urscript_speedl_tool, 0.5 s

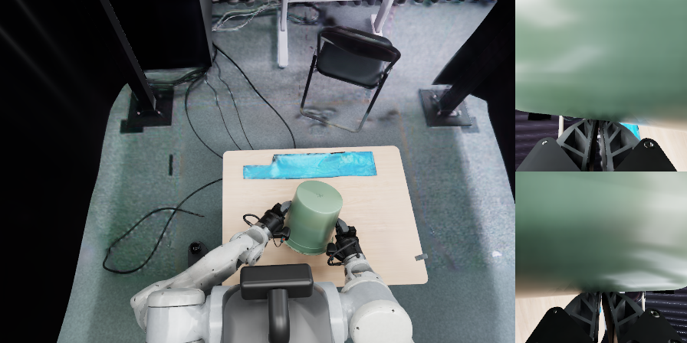R 293 1143 287, -16 37 91, 10 -92 39, 0. L 112 1138 351, 62 36 70, -12 92 -37, 0. Camera 1316, 0 92 39, 100 0 0

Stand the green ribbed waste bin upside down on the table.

speedl(in_tool([-0.071, -0.046, 0.044, -0.72, -0.05, -0.34]), a=5) # right
rq_move(255) # right
speedl(in_tool([0.007, 0.044, 0.091, 0.70, 0.04, 0.35]), a=5) # left
rq_move(255) # left
